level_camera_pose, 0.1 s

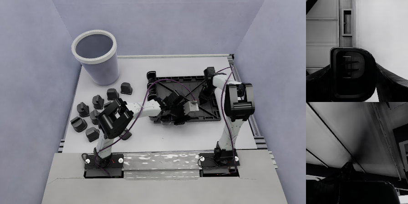R 305 943 527, -2 99 11, 89 7 -46, 0. L 169 886 394, 72 69 3, 5 -1 -100, 60. Camera 960, 0 87 49, 100 1 0
R576736382498599511589507454000 L542721348572569503505499400060

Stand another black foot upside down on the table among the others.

R578742378501600504589500455000 L544715350576564505504503400019
